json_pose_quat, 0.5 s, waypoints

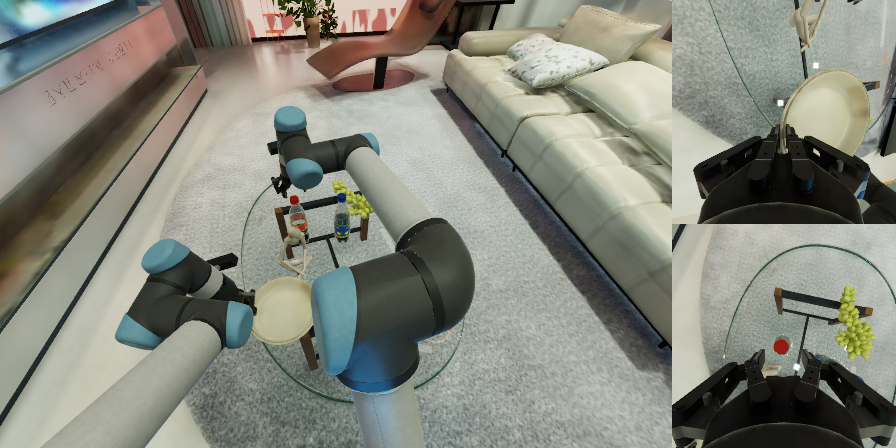R 750 91 269, 24 11 -97, 41 -91 0, 58. L 401 219 156, 1 -33 -94, 0 -94 33, 8. Camera 65 -13 850, 67 -3 -74, -7 -100 -3
{"right": {"position": [0.750, 0.091, 0.269], "rotation": [0.028, -0.969, -0.208, -0.129], "gripper": 0.058}, "left": {"position": [0.401, 0.219, 0.156], "rotation": [0.170, 0.985, 0.000, 0.005], "gripper": 0.008}}

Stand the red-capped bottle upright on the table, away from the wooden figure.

{"right": {"position": [0.762, 0.101, 0.214], "rotation": [0.028, -0.969, -0.209, -0.128]}, "left": {"gripper": 0.000}}
